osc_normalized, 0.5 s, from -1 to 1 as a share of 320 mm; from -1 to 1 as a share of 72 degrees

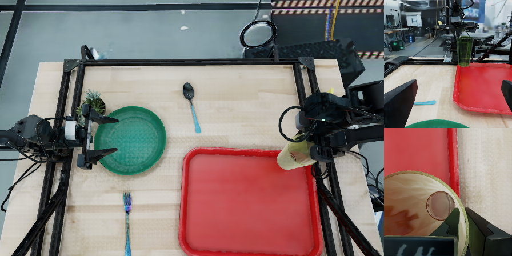R -1 -317 174, -4 31 -95, 99 -12 -8, 5. L 5 217 198, 5 -100 3, -100 -5 0, 80. Camera -211 3 859, 33 -1 -94, -2 -100 0

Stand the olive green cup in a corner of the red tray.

[-0.083, -0.053, -0.017, 0.014, 0.008, 0.245, 1.00, 0.000, 0.000, 0.000, 0.000, 0.000, 0.000, -1.00]
